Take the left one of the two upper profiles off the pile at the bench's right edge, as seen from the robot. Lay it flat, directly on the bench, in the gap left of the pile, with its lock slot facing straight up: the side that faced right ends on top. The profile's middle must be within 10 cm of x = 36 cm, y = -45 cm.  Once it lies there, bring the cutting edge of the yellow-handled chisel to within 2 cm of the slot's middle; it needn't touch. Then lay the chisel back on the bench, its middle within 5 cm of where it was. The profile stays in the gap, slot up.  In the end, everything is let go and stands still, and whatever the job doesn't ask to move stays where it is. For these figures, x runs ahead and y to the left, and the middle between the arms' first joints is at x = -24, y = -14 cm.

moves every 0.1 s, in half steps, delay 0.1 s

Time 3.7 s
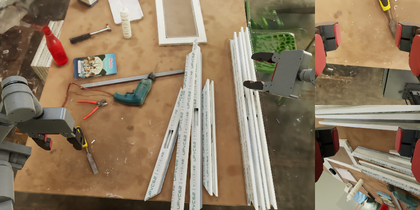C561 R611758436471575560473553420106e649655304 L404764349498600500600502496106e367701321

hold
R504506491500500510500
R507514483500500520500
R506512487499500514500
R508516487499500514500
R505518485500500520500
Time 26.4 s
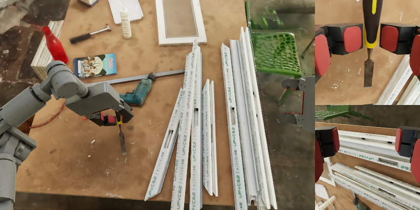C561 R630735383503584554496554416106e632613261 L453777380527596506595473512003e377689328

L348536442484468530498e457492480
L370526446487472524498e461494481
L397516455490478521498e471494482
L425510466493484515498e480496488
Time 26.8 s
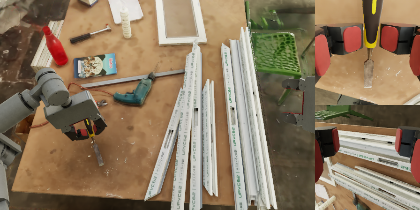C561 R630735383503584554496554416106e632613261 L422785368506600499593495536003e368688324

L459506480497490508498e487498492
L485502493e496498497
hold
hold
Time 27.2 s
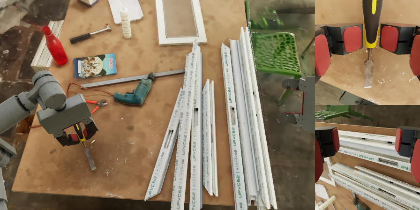C561 R630735383503584554496554416106e632613261 L414786365501600496591501542003e365688322

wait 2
L500512500
L500524500
L500528500e506544501
L498528500e508552499
L498526498
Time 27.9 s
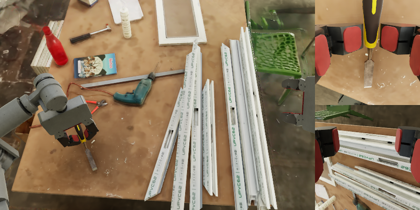C561 R630735383503584554496554416106e632613261 L414790365501600497591500542003e365692322

L500524500
L500526500e511544498
L500524500e513552498
L500522498
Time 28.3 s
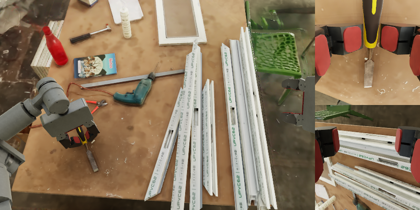C561 R630735383503584554496554416106e632613261 L414796365501600496590500543003e366699321

L500518500
L500512502
L500506500e513526498
L500500500500502500524e512526500
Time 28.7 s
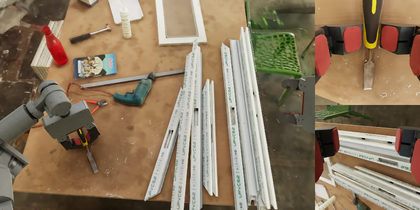C561 R630735383503584554496554416106e632613261 L414799365501600496591500542003e367704321

L500496500500502502524
L500494500500500500540
L500492500500500500528
L500484500500500500527
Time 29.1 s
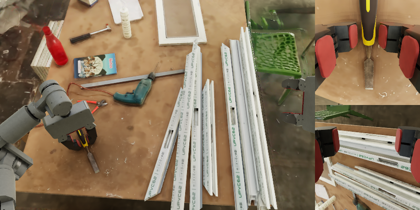C561 R630735383503584554496554416106e632613261 L414799364501600496591501541048e369706321

L500476500500500500524
L500452500500500500539
L500428500500500500538e512476512
L500422502500500500510e516474513
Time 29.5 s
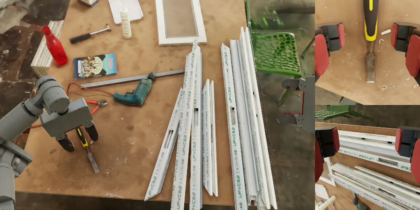C561 R630735383503584554496554416106e632613261 L414791364501600496591501541102e369703322

L502424500
L500456500
L500488500
L500500500
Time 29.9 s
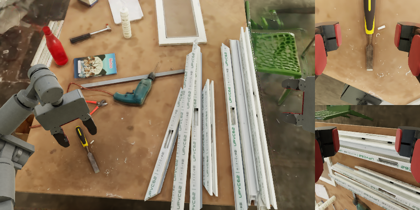C561 R630735383503584554496554416106e632613261 L414778365501600496591501541106e372697325

hold
hold
hold
hold
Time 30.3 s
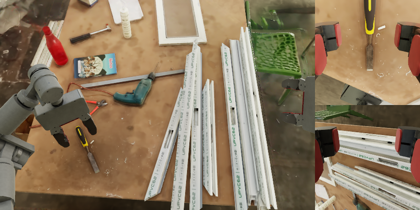C561 R630735383503584554496554416106e632613261 L414778365501600496591501542106e372697325

hold
hold
hold
hold
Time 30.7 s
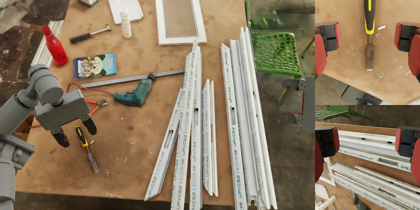C561 R630735383503584554496554416106e632613261 L414778365501600496591501542106e372697325

hold
hold
hold
hold
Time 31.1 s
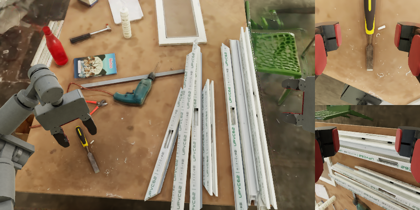C561 R630735383503584554496554416106e632613261 L414778365501600496591501542106e372697325

done
